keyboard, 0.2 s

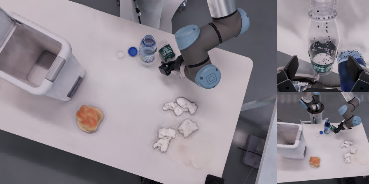R 131 1066 301, -27 86 44, -86 -1 -51, 87. Camera 1116, 0 99 15, 100 0 0

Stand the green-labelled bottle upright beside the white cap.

> f17 x1
